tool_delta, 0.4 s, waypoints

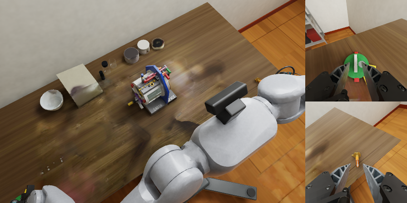R 600 1072 599, -17 78 60, 96 27 -8, 31. L -563 1086 7, -71 70 -6, -8 0 100, 30. Camera 1134, 0 91 42, 100 0 0

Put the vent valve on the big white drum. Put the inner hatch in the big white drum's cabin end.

R499501516501499495495 L498500514497500497495
